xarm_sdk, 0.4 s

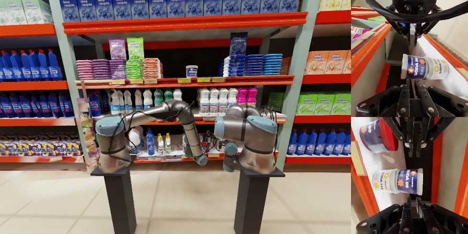R 485 -405 -204, 93 -30 -20, 18 -9 98, 16. L 550 -289 -203, 57 -80 -19, -18 10 -98, 15. Camera -559 14 277, 97 4 -25, 4 -100 -2
right.set_servo_cartesian([484.6, -404.5, -203.9, 101.7, -1.5, 71.8])
right.set_gripper_position(153)
left.set_servo_cartesian([549.5, -288.8, -202.6, -100.8, -5.3, -143.8])
left.set_gripper_position(145)

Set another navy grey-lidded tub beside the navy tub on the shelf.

right.set_servo_cartesian([487.8, -412.7, -212.1, 101.9, -2.0, 71.4])
right.set_gripper_position(146)
left.set_servo_cartesian([557.0, -294.4, -211.0, -100.7, -5.2, -144.3])
left.set_gripper_position(150)
